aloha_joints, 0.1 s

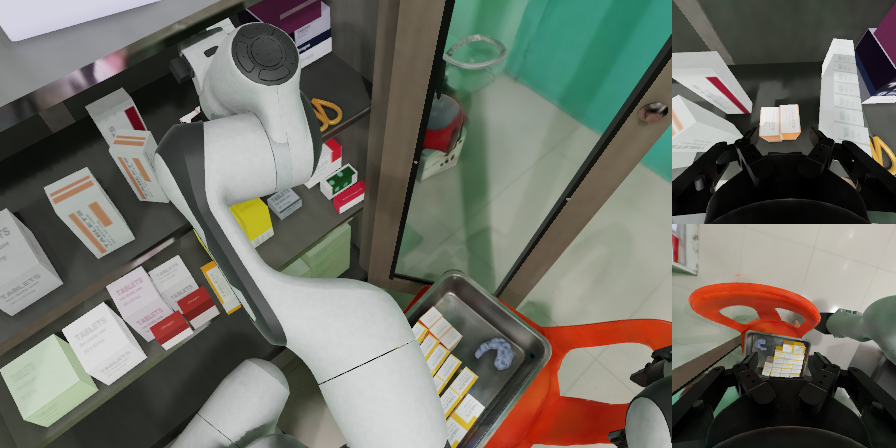R joints 43 -46 -27 -126 -18 84 67, 335 -230 469, -1 1 -100, -100 1 1, 85. L joints 90 -56 -38 -125 -21 112 -60, 350 498 555, 14 56 -82, 96 -28 -3, 79. Camera 19 31 1164, 41 28 -87, 57 -82 0
[1.571, -0.973, -0.661, -2.184, -0.359, 1.953, -1.046, 0.93, 0.750, -0.803, -0.465, -2.207, -0.321, 1.466, 1.170, 1.00]

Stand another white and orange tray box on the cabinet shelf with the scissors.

[1.454, -1.076, -0.570, -2.213, -0.365, 1.857, -0.970, 0.93, 0.750, -0.803, -0.465, -2.207, -0.321, 1.466, 1.170, 1.00]
